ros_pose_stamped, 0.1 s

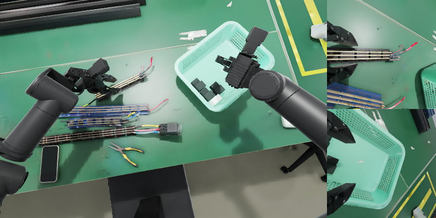R 507 -509 157, 46 -33 -82, -58 -81 0, 98. L 545 15 41, 15 -48 -86, -96 -29 0, 48. Camera 234 -161 808, 20 -4 -98, -17 -99 0
right_pose: {position: {x: 0.5067, y: -0.5093, z: 0.1568}, orientation: {x: 0.909, y: -0.290, z: 0.283, w: 0.093}}
right_gripper: {position: 0.0981}
left_pose: {position: {x: 0.5446, y: 0.0152, z: 0.0405}, orientation: {x: 0.774, y: -0.577, z: 0.210, w: 0.154}}
left_gripper: {position: 0.0483}

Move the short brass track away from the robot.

right_pose: {position: {x: 0.5067, y: -0.5092, z: 0.1568}, orientation: {x: 0.909, y: -0.290, z: 0.283, w: 0.093}}
right_gripper: {position: 0.0979}
left_pose: {position: {x: 0.5448, y: 0.0116, z: 0.0327}, orientation: {x: 0.774, y: -0.577, z: 0.209, w: 0.154}}
left_gripper: {position: 0.0475}
